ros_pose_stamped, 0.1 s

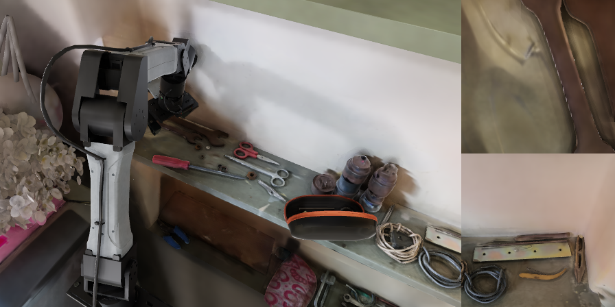R 276 -352 761, 84 2 -54, 0 -100 -2, 98. L 410 485 519, 9 30 -95, 95 -30 0, 92. Camera -118 8 1149, 60 32 -74, 48 -88 1
right_pose: {position: {x: 0.2758, y: -0.3524, z: 0.7613}, orientation: {x: -0.877, y: 0.003, z: -0.481, w: 0.010}}
right_gripper: {position: 0.0982}
left_pose: {position: {x: 0.4103, y: 0.4846, z: 0.5187}, orientation: {x: -0.797, y: -0.584, z: -0.126, w: 0.094}}
left_gripper: {position: 0.0917}

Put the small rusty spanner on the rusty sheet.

left_pose: {position: {x: 0.4134, y: 0.4853, z: 0.4868}, orientation: {x: -0.791, y: -0.588, z: -0.136, w: 0.104}}
left_gripper: {position: 0.0930}
